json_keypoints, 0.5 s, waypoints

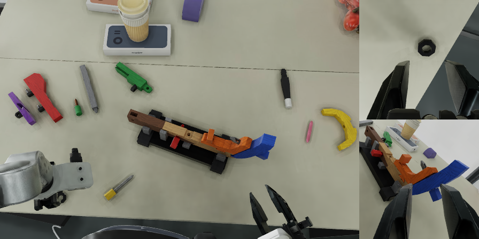R 181 -145 142, 85 53 -8, 48 -69 55, 26. L 143 255 42, -5 10 -99, -92 -38 1, 37. Camera 62 -18 683, 41 6 -91, 14 -99 0
{"right": {"points": [79.4, -208.6, 151.3, 170.0, -129.5, 129.7, 192.0, -161.3, 155.0]}, "left": {"points": [149.1, 242.4, 161.0, 116.6, 243.7, 42.1, 168.8, 265.4, 41.5]}}

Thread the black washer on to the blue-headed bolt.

{"right": {"points": [79.4, -208.6, 151.3, 169.8, -129.1, 129.5, 192.2, -161.6, 155.2]}, "left": {"points": [149.0, 243.6, 132.8, 116.3, 245.5, 13.9, 170.1, 264.6, 13.1]}}
